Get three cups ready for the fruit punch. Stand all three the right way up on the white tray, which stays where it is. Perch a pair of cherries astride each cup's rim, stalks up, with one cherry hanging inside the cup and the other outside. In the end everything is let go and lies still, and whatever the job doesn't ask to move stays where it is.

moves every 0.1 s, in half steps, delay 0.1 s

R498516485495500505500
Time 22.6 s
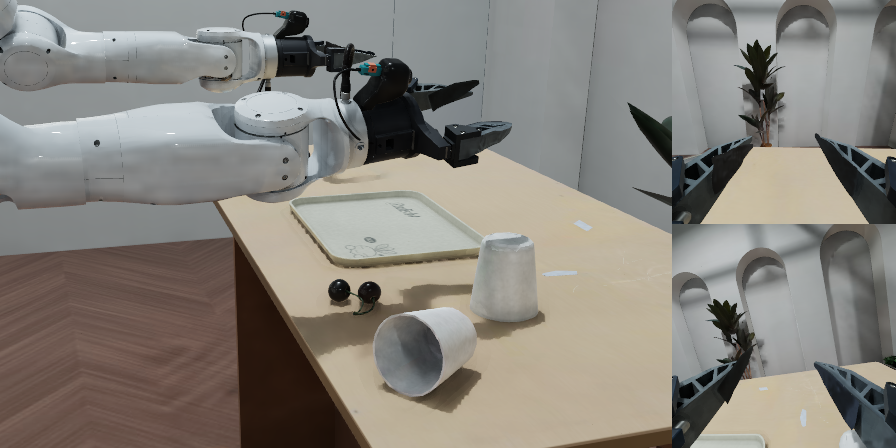C517 R546543505591491540540526412080e409546453 L513545654595500532532501405081e377537606

R495530470491500510500
R494540459480500522500
R493542457471500532500
R492538450465496539500
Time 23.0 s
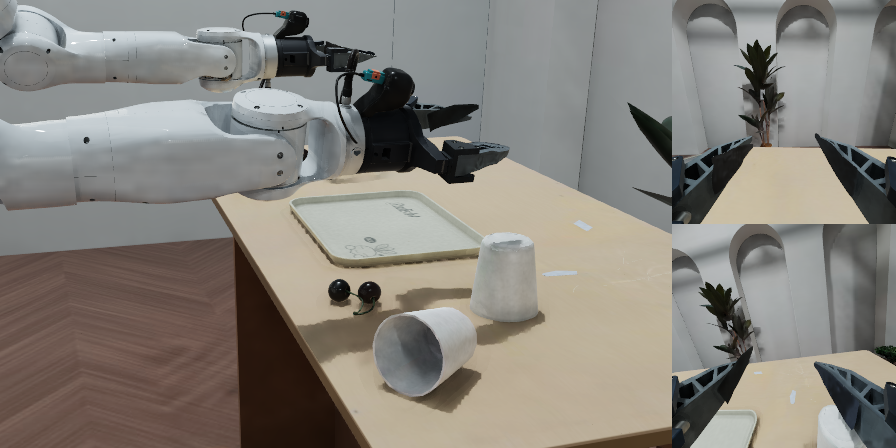C517 R545550500591507540538521410080e409545448 L513545654595500532532501405081e377537606

R491542448460494543500
R494538443457492545500
R495536447460488543500
R498530450465488539500
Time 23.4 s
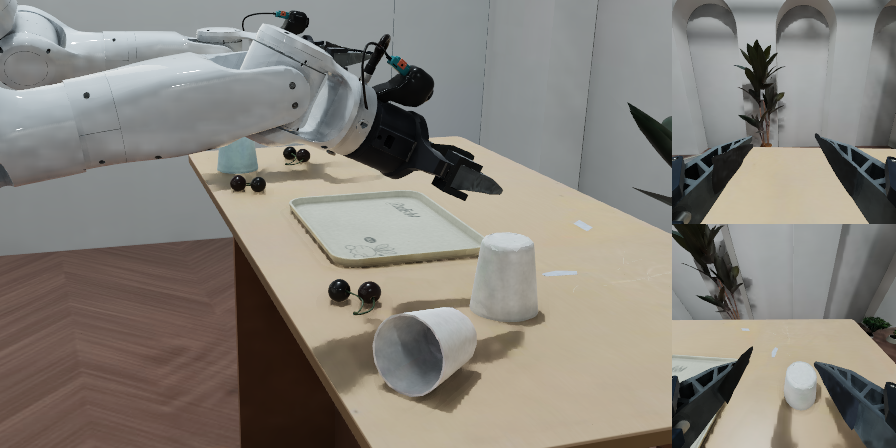C517 R541563488577553536539506408080e415537438 L513545654595500532532501405081e377537606

R500530451471490534500
R503528455482492520500
R503528455489496510500
R499522471495500505500
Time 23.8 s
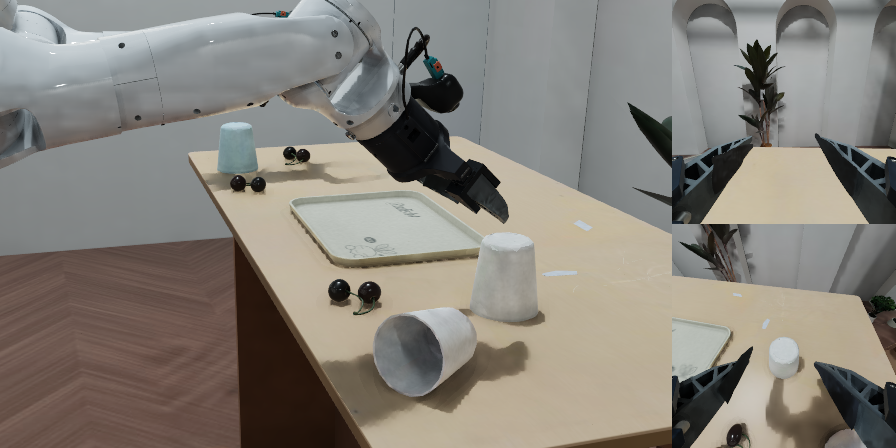C517 R541570480564570532544501410080e423529433 L513545654595500532532501405081e377537606

R501506490e504486486
Re504488491
R502498494
hold
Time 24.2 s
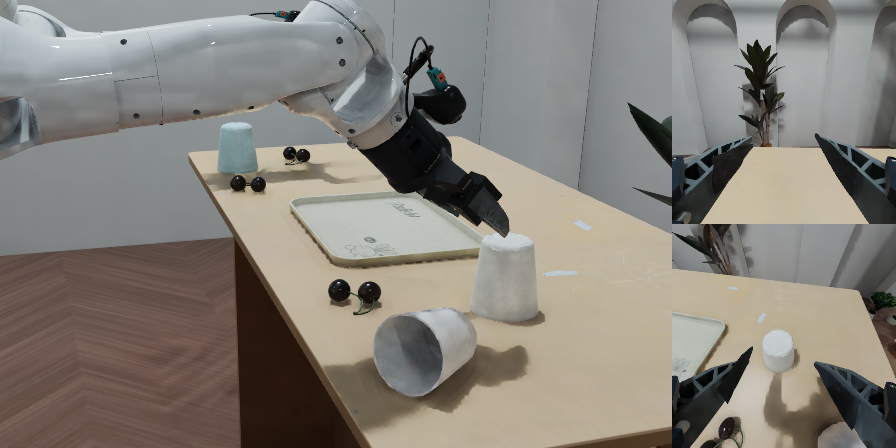C517 R541571479563571532544501410080e423527431 L513545654595500532532501405081e377537606

hold
hold
hold
R510510509500492500500
R520520520499484502500
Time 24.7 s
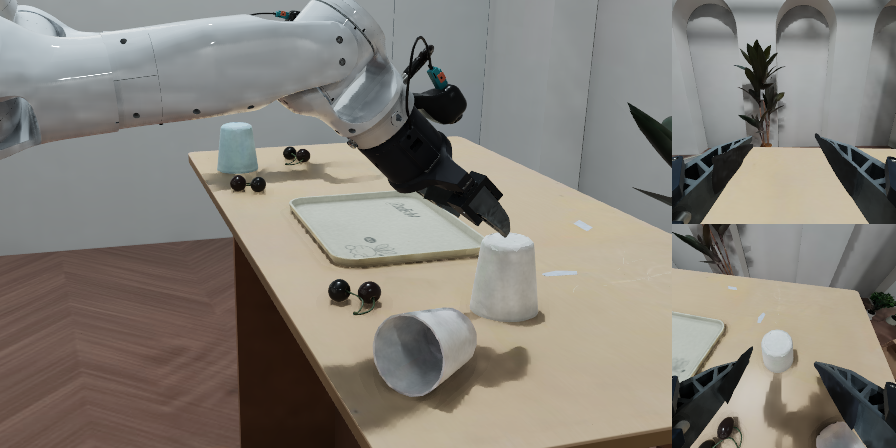C517 R541571480563570533546501411080e425526432 L513545654595500532532501405081e377537606

R530530520498480501500
R535528524498476499500
R533534523500484500500
R536532522
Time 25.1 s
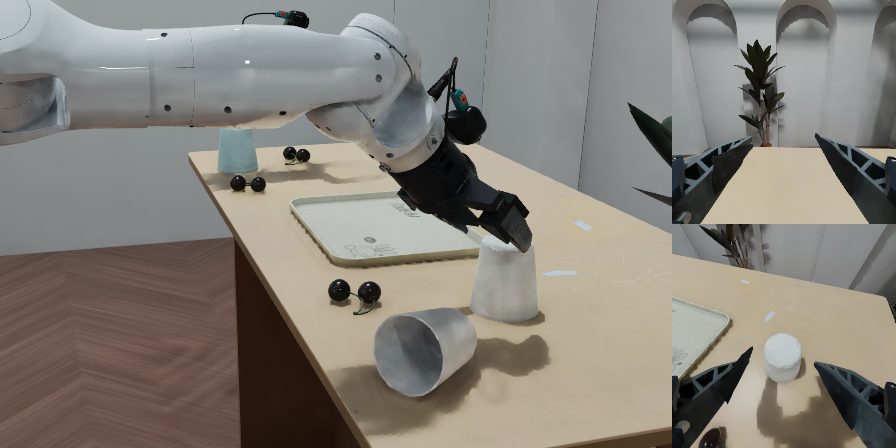C517 R546577483557571541558500418080e431523435 L513545654595500532532501405081e377537606

R525528523
R519522522
R512512511500500500460
R502504507500500500460
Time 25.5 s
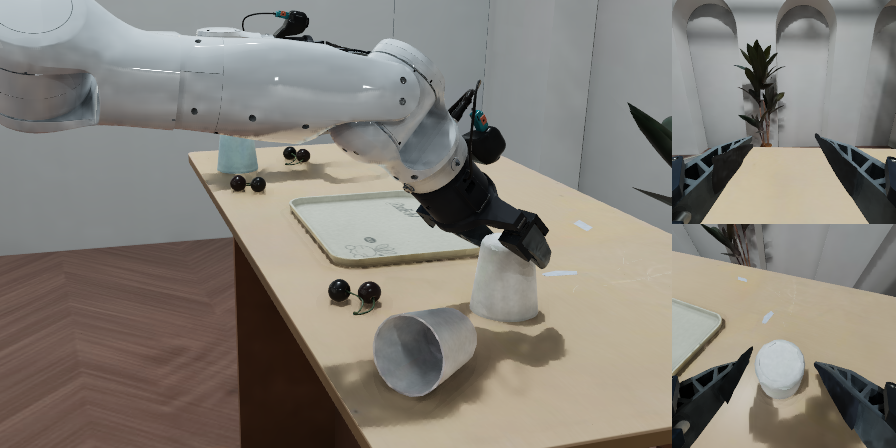C517 R551583487557571542559500419067e436522442 L513545654595500532532501405081e377537606

R501500504500500500474
R499500504500500500479
R499500502500500500479
R499500502500498500479
hold
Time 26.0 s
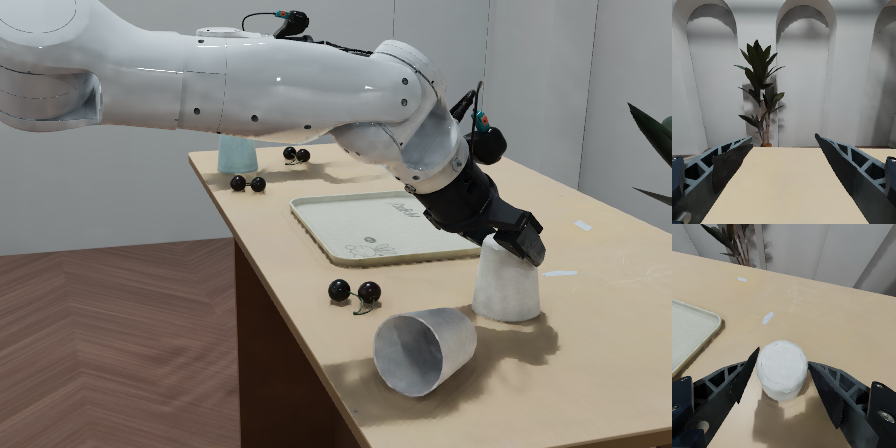C517 R551583487557571542559500419062e437522443 L513545654595500532532501405081e377537606

hold
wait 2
R499476502 L494500476498500499500
R500452500 L488500449496502499500
R489436518510506501490 L485504424485506496500
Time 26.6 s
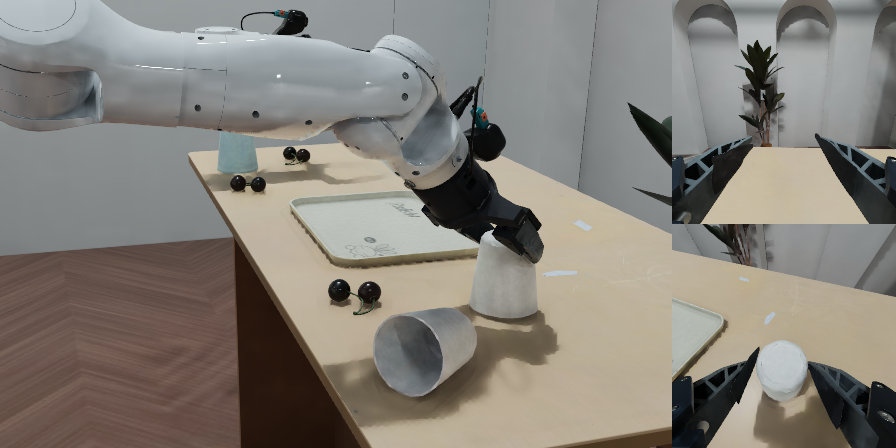C517 R551579488556571542560500420062e435522442 L512545649595500531531500405081e374539604

R479434534520510501490 L481504414475508493500
R458448559540514504490 L479502406463514490500
R447462569556522508490 L476502401451518489500
R435474582568522518490 L474502392443520489500
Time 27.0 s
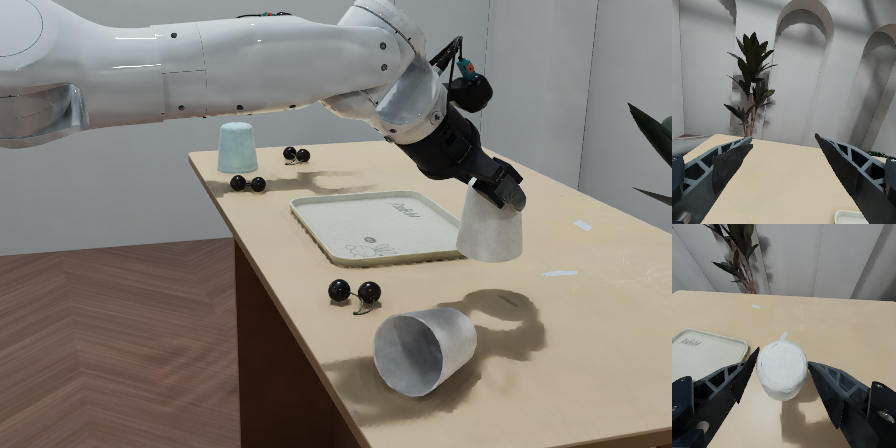C517 R545565498561559553549524416062e428529441 L508545631598502522521473406081e367544597

R429474591577520522490 L472502383437522490500
R431470590580516527490 L471502381434522493500
R429472591581510531490e435556551 L471500381433522495500
R433470590580506535490e446542550 L471498381433522497500
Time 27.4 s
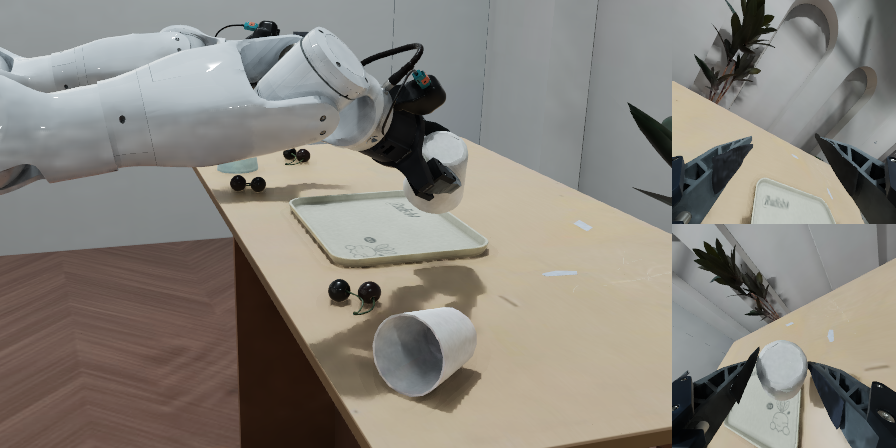C517 R533558515560538571533569436062e417541449 L503546609600503507507436424081e361549587

R434472588575500536490 L471500381432522499500
R437474583567494536490 L472500385434520501500
R442474580561492534490 L473502388435520504500
R448474573545494526490e472512528 L475502396443518506500
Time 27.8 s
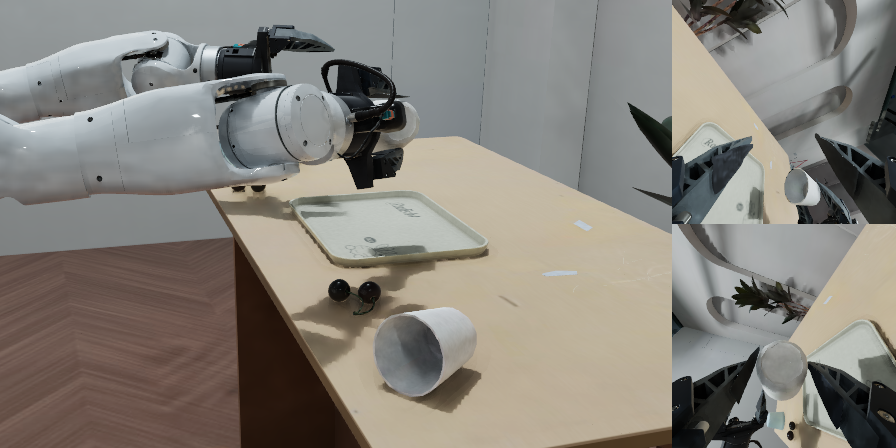C517 R519550535551508585509599486062e407549461 L497546581599501486497405469081e356552572

R448478571532494519490e475508508 L477502405451516506500
R453484560512494509490 L479500412464512505500
R462486552 L480502416476508504500
R478486529 L483500430485506502500
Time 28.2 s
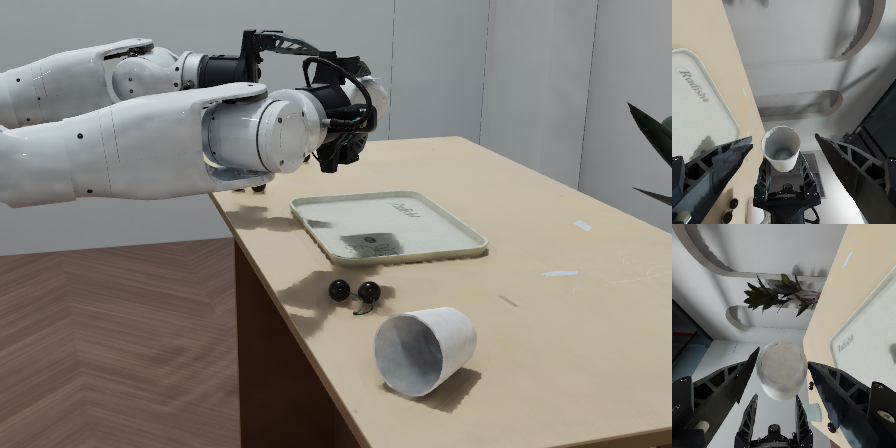C517 R511547547549501587500600499062e403550465 L493546563597500478499400496081e353552561

R489496510e501498480 L486500443491504502500
Re504498476 L492498469
R496502499 L497500487
hold
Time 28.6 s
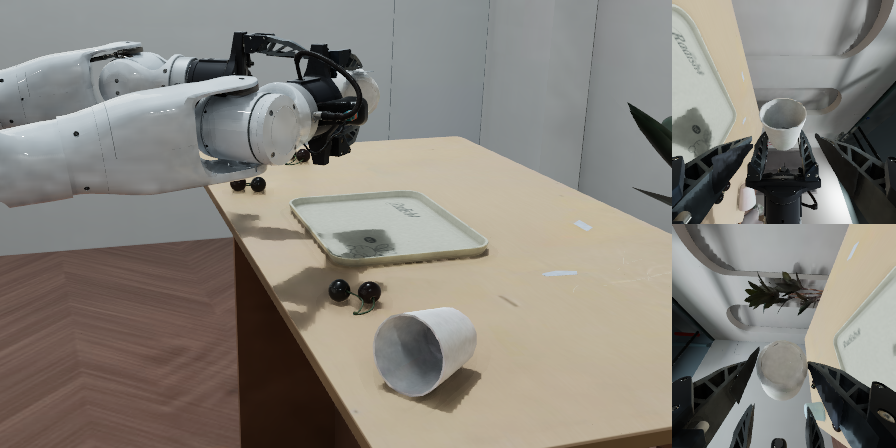C517 R509546548549500587500600500062e402550464 L491546556597500476500400500081e351552557

hold
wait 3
L524502494
L551504488
L567498482500504500500
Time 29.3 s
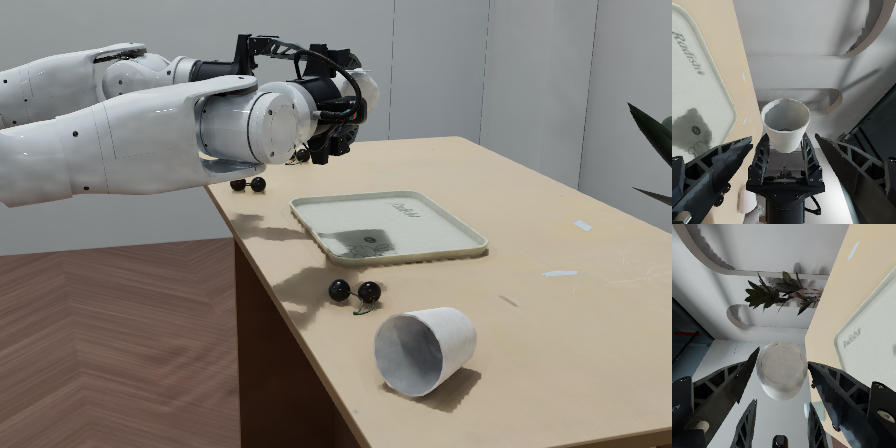C517 R509546548549500587500600500062e402550464 L496547555597501476501400500081e355552557

L569494481
L557494486
L542496488
L522498493501500498469
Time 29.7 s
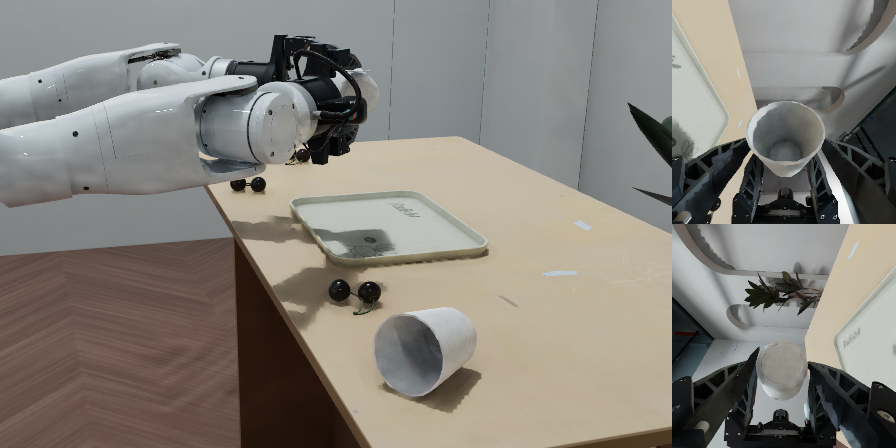C517 R509546548548500587500600500062e402550464 L507547552597501475501400500081e365552558

L509496496499500498469
L502500501500500500481
L502500501500500500481
L502500501500500500481
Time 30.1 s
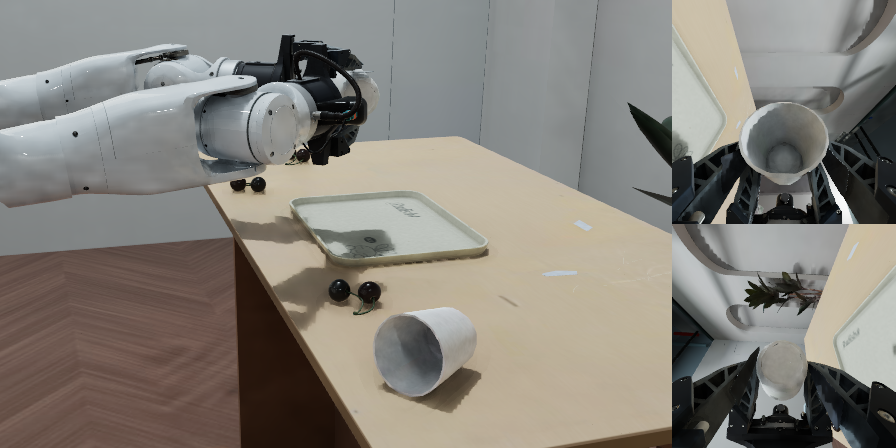C517 R509546548549501587500600499062e402550464 L508547552597500474500400500069e367551558

hold
R500500500502500499519
R500500500502500499520
R489502485500500500515 L494502521
R483504469e485498461 L491500541
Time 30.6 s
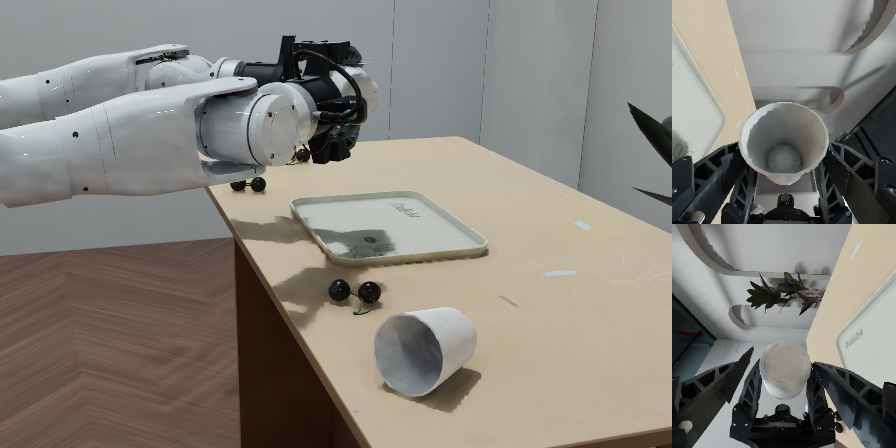C517 R508545548548499588500600501080e401550462 L508547552597500474500400500069e367551559

R478500451e479498445 L503518552518498501490
R473500444 L516534550534496503490
R474496448 L523538545555496504490
R479492455 L525538540571498506490
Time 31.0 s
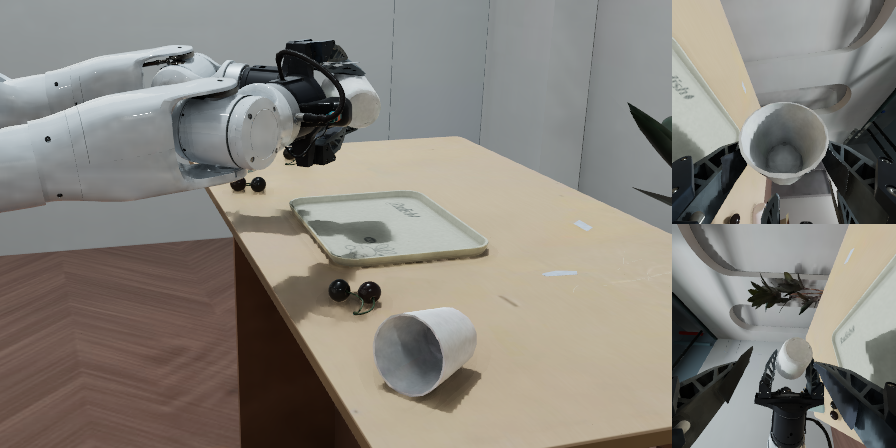C517 R503544538548499588500600501080e397550454 L510553563597508478503403477069e369551567

R490494475e493492465 L527538540579504508490
R499500489e504492470 L529540541580506510490
R501504496 L530540543582510511490
R501500498 L529542539579514512490
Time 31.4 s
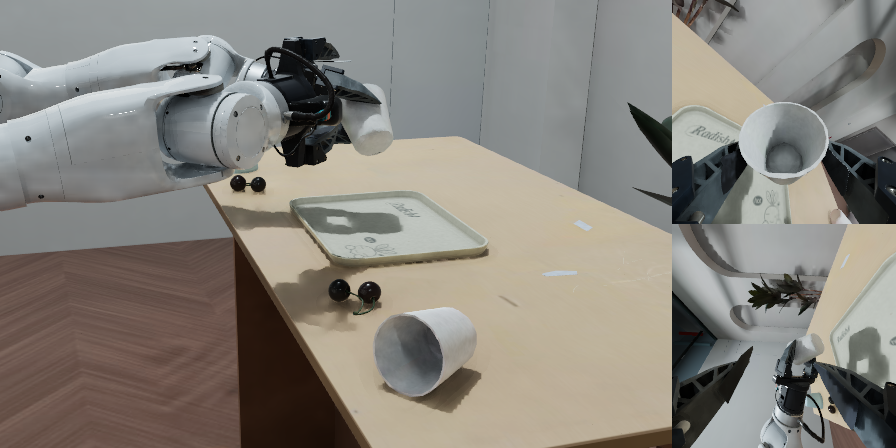C517 R502544535548500587500600500080e395549449 L516562571595527485507432427069e375548580

L527542538575516515490
L526540536572518517490
Re506494485 L524538535564518515490
Re506494483 L522538535559520513490
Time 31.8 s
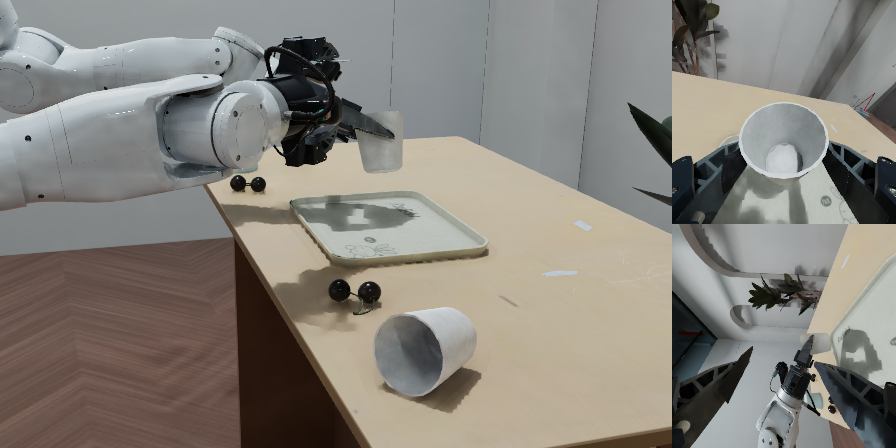C517 R502543535549499587500600501080e395549449 L520570577590542491502473404069e383543590

L519548530541516511490
L520554528527510507490
L510554517513504505490
L503546505
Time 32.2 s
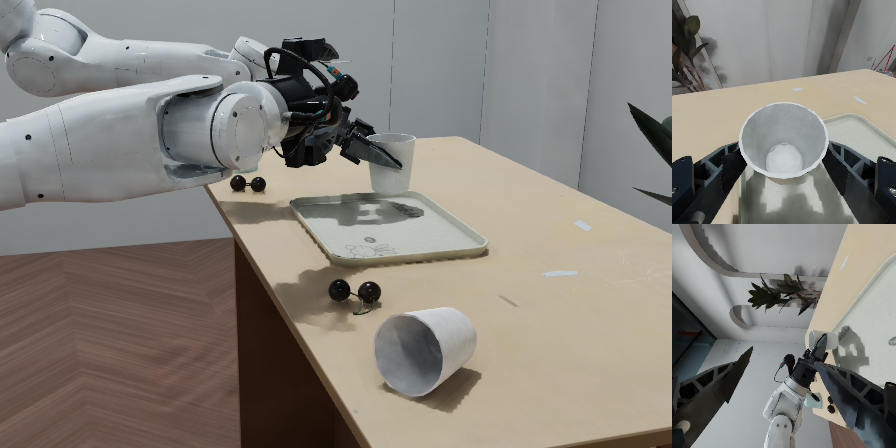C517 R502544535549500587500600500080e395548447 L524581584587550495494500400069e390538595

L501532496
L499524498
L501510498
Re504496491 L501504498
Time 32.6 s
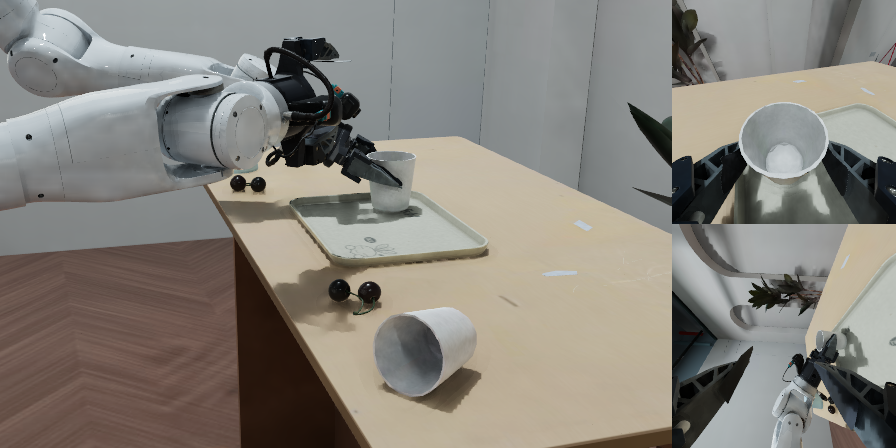C517 R502543535549499587500600500080e396548447 L524586583586550495494500400069e391538594

Re504496491
hold
L499502498
hold
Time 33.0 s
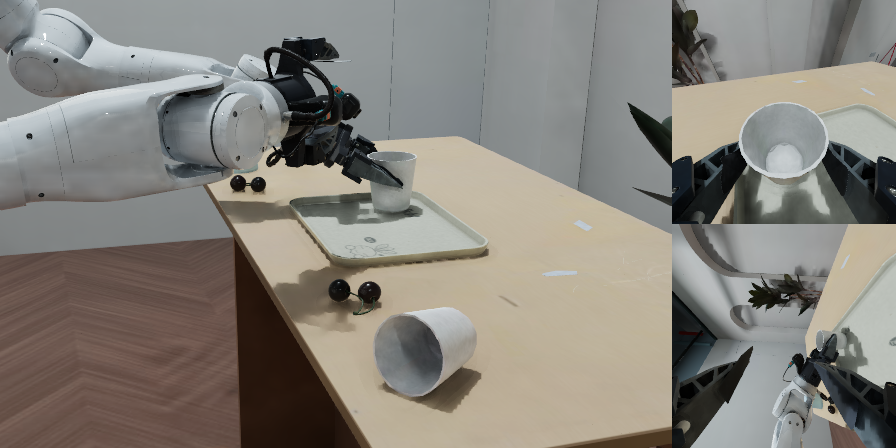C517 R502543535549500587500600500080e396548446 L524586583586550495494500400069e391538594

hold
L499502498500502500514
L499502498500500500512
L476488504500500500509
L453472506
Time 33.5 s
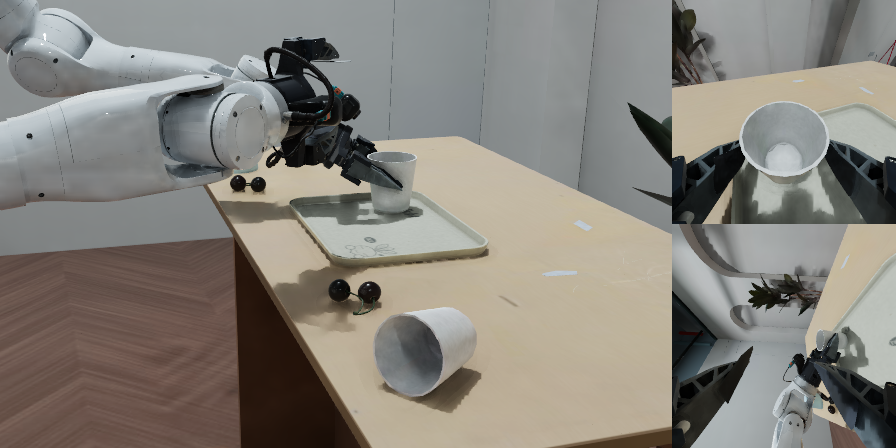C517 R502543535549500587500600500080e396548446 L522586582586550494493500400079e388538595

L433452520
L425440526
L425428549501496502500
L427424568500494506500
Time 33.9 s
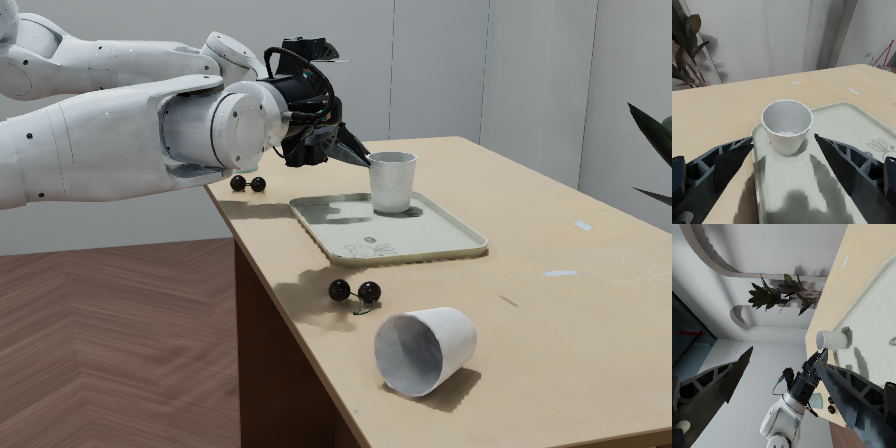C517 R502543535549499587500600500080e396548446 L510577586586551494493500400079e377540602

L422440585500492506500
L415462596502492509500
L410484599501492511500
L410486599501492511500
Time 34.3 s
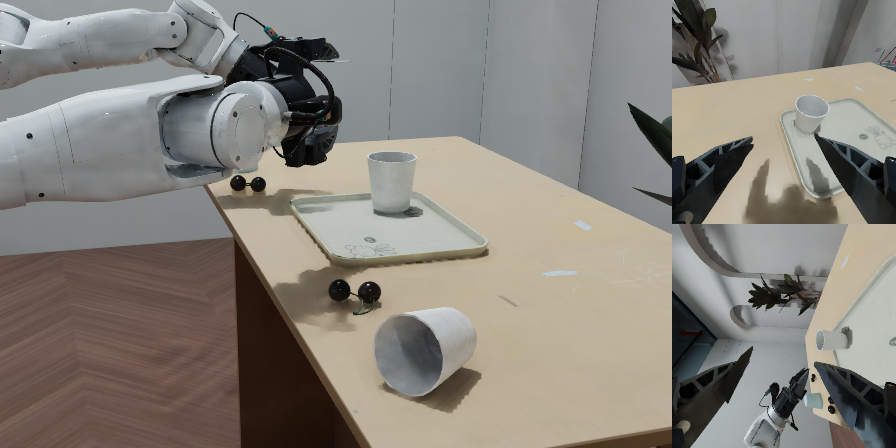C517 R502543535549499587500600500080e396548446 L492567605582557498499499400079e360535612

L408494598501492513500
L408494598503492511500e422436552
L408500598503492511500e423426550
L408502600505492512500
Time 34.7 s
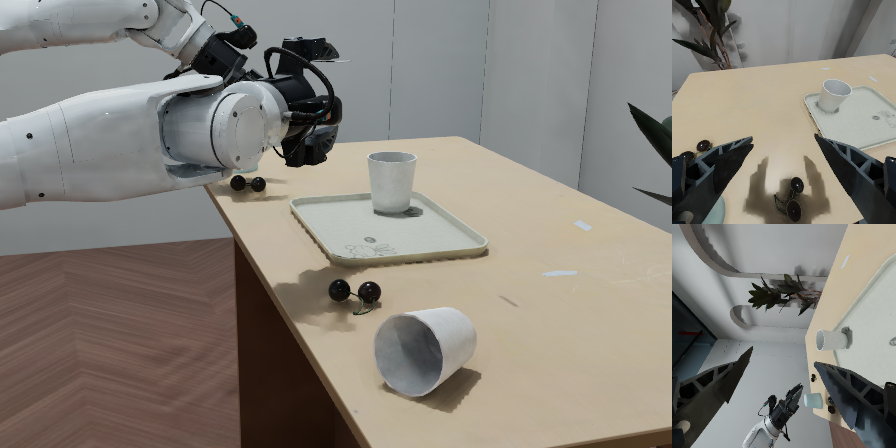C517 R502543535549499587500600500080e396548446 L473566624577564502504499400079e345525621

L409506596503492511500
L409510594501492511500
L415518590501494511500
L420522585502494509500e451454504
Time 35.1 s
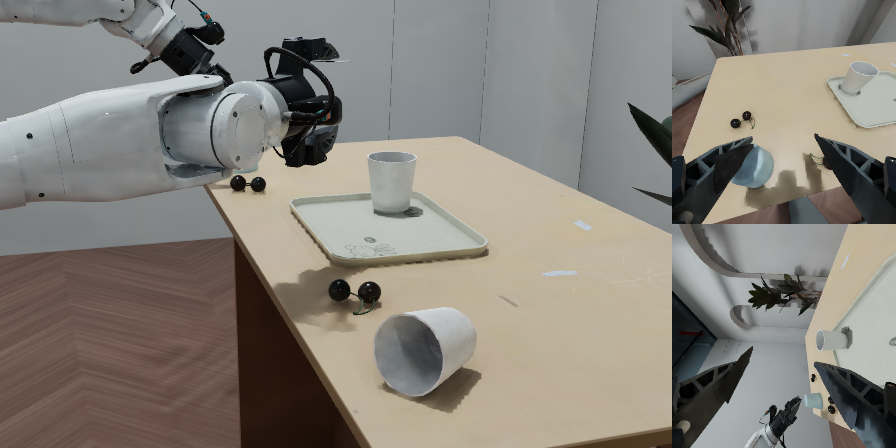C517 R502543535549499587500600500080e396548446 L458568640572569506508499400079e334514625

L435522568501496504500
L447524554
L471514532
L488504513
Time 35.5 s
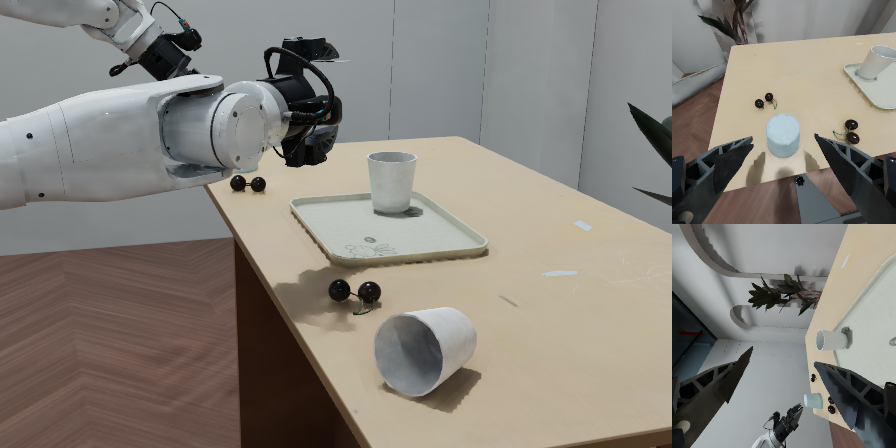C517 R502543535549499587500600500080e396548446 L446572652570571507510500401079e327509625

L501496502
hold
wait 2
L517514496
L535532493
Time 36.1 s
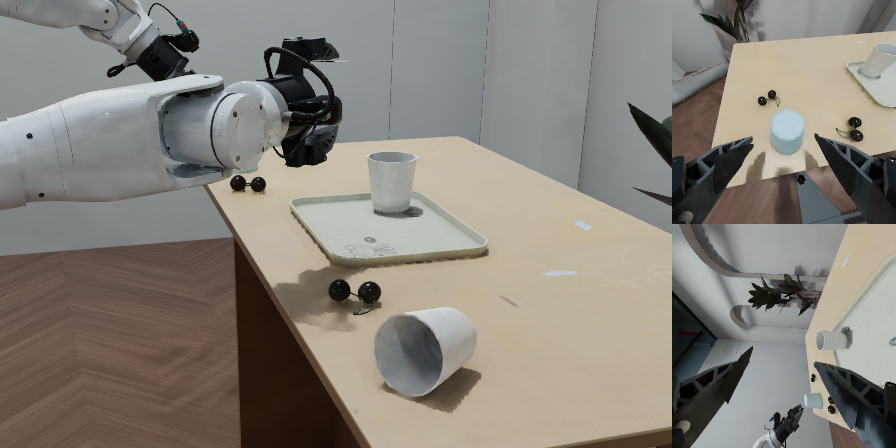C517 R502543535549499587500600500080e396548446 L446573653571570508511500401079e328509625

L543544495
L547542502
L538534506
L532524504
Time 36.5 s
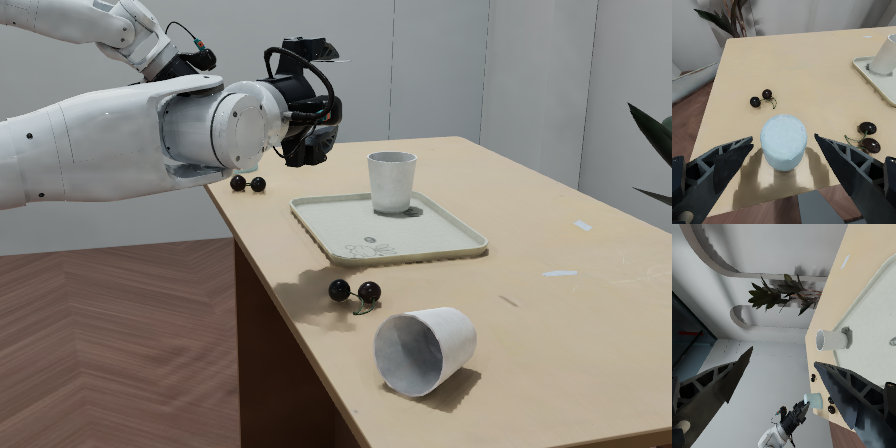C517 R502543535549499587500600500080e396548446 L454582652570571508511500401079e335512627

L518512501500500500461
L507502498500500500461
L501500498500500500474
L500502500500500500479
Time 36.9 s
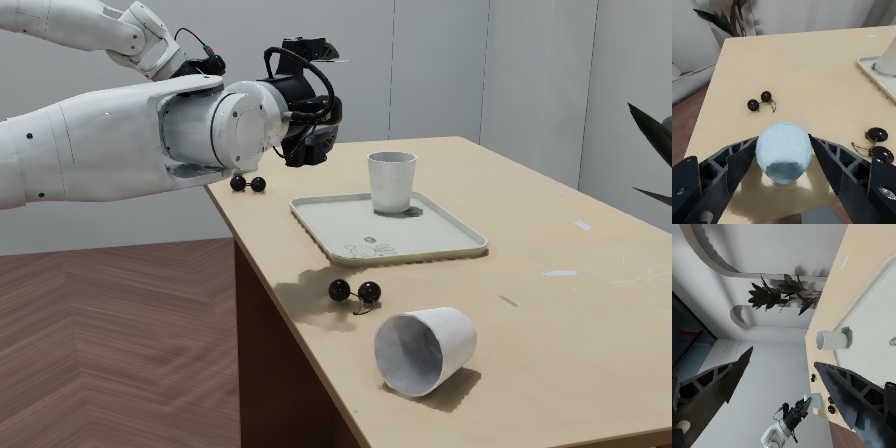C517 R502543535549499587500600500080e395548446 L457583653570571508511500401062e338514627

L500502500500500500479
L500502500500500500479
R502504478499508502500 L501478498
R503506457499516502500 L500454500
R498512444498526499500 L514438477499498498490
R497514439498532499500 L525440453495498495490
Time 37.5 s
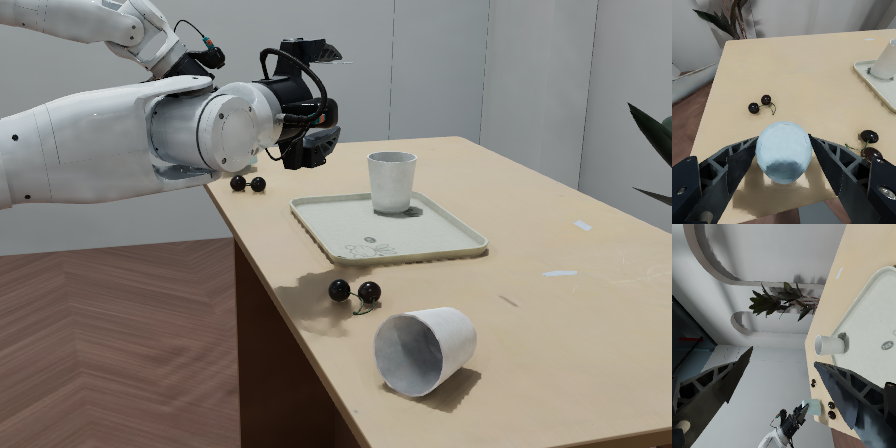C517 R503544528558500581501600500080e391548444 L457576651570571508512500401062e338514626

R493512449501526502500 L541452412483496487490
R495510455501518502500 L552462396473492483490
R496506474500510500500 L560464379459490475490
R498504491 L561464377451488473490
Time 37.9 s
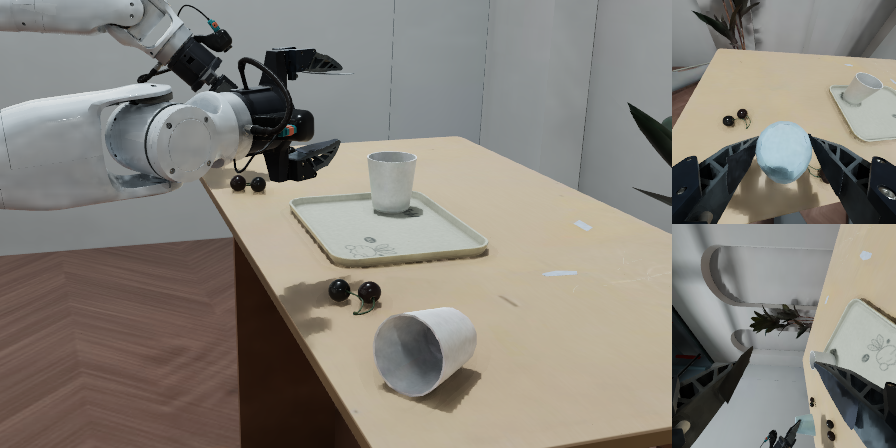C517 R503546519569500572500600500080e382548444 L466569632577563500516480403062e339523621

L558466379449490474490
L560464379448492476490
L560466379446494478490
L561466377445496480490
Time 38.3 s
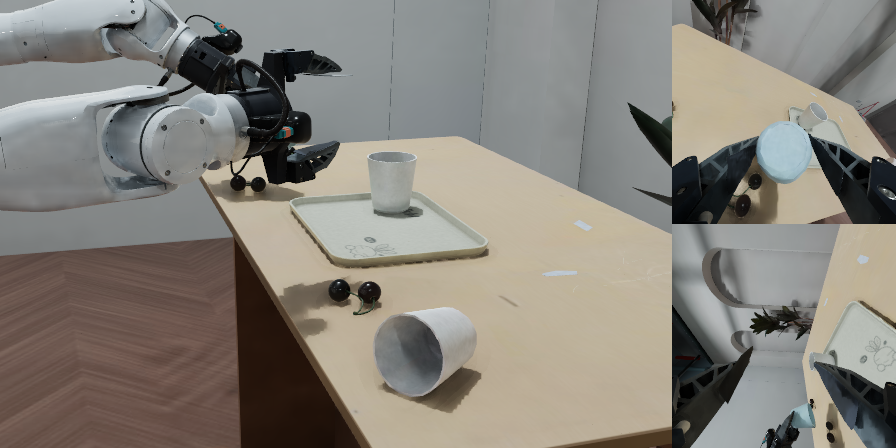C517 R503546519569500572500600500080e381548444 L478562607587546484516443420062e344537608

L558470379444498484490
L558470379444500485490
L558472381443502487490
L558472379443506489490
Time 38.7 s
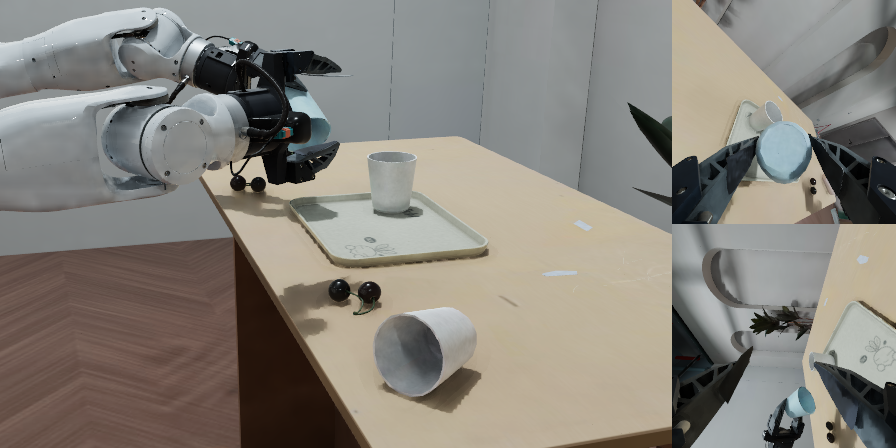C517 R503546519570500572500600500080e381548444 L490557583591528470509415449062e353546594

L558470379442508491490
L560470381442510491490
L557470383450512493490
L557474385459512498490
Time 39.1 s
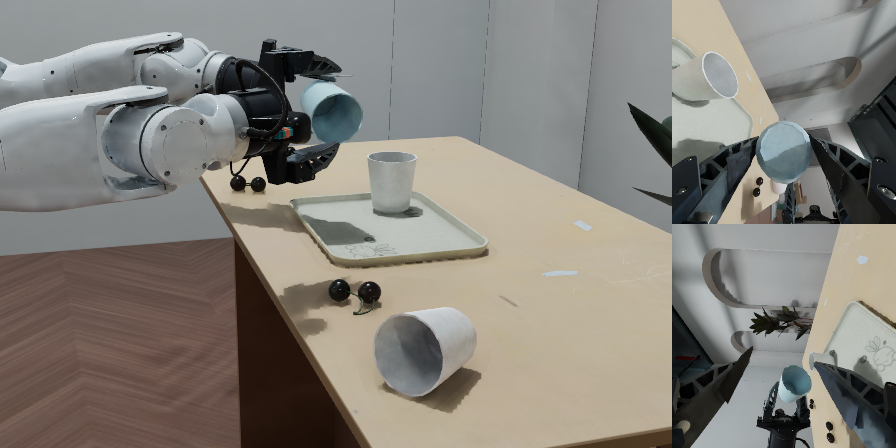C517 R503546519570500572500600500080e381548444 L501552558590508456502401485062e364550581

L552474394472508497490
L545476404484504498490
L534480424492502500490
L528482439
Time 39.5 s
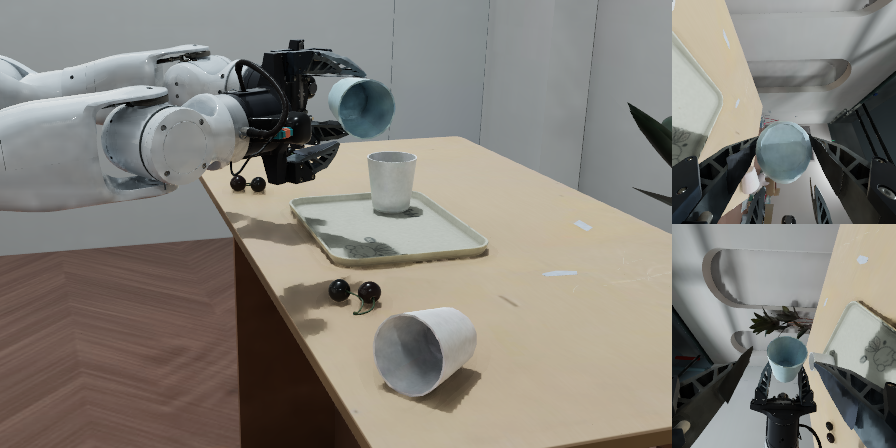C517 R503546519570500572500600500080e381548444 L510547539588501452501400500062e374550571

L517492467
L505496487
hold
hold
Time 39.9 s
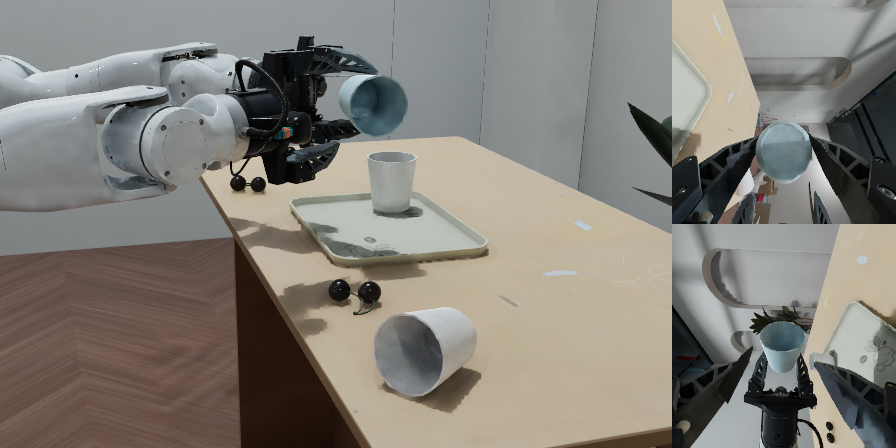C517 R503546519570500572500600500080e383549445 L512546535588500452501400500062e376550568

hold
R516500519
R534500536500498500500
R545496549
R549494552498496499500
R540494544
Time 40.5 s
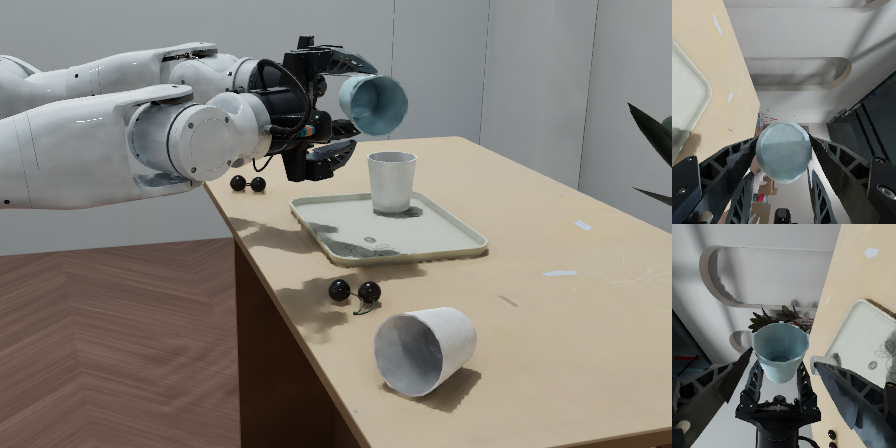C517 R510547527569501573500600499080e389550449 L512546535588501452501400500062e376550568

R531494533
R516498519501500498470
R506500510500500500470
R501502504500500500478
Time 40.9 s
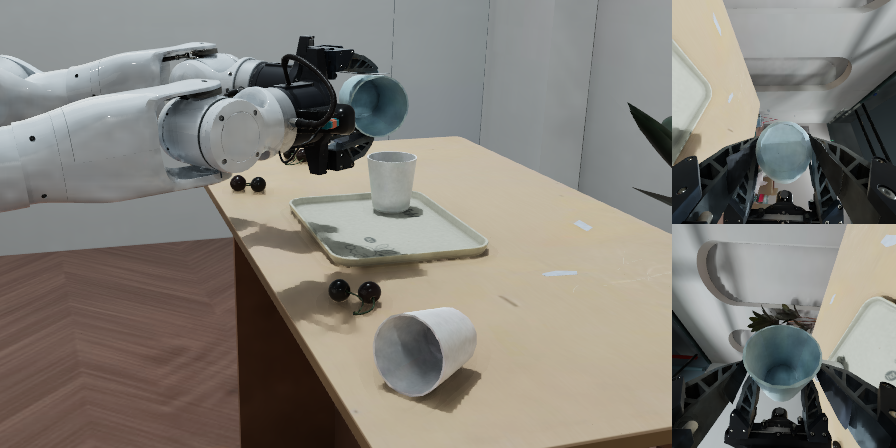C517 R514546531568500573500600499072e395550452 L512546535588501452501400500062e376550568

R501500502500500500478
R499500502500500500478
hold
L500500500500502500519
L500500500500502500519
R506502483 L476500512501500498514
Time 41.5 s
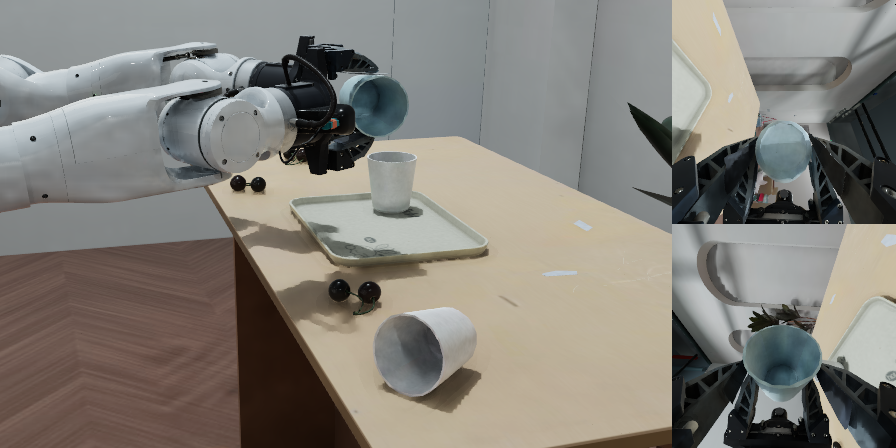C517 R514546531568500573500600499072e395550452 L512546535587500452500400500078e375550569

R515502465 L452502527
R529518476484504492490 L442514555503498503500
R534534503469508484490 L445520579505496503500
R532538521452506477490 L454528604515488504500
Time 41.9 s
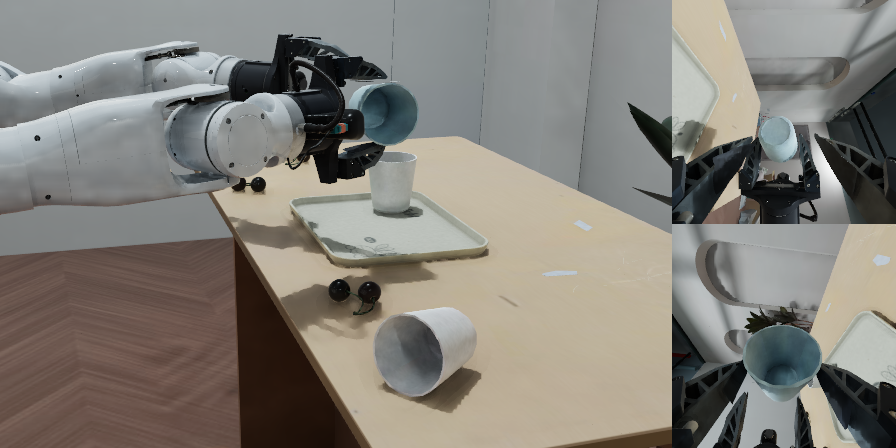C517 R519550528571505570506599488072e398549451 L502547544588501452500400499079e367551573

R531538525439506472490 L464536617525482508500
R533534525429504469490 L472538625538476514460
R532536529425502472490 L473538627545470516460
R534532527426498473490 L474534623549472517466
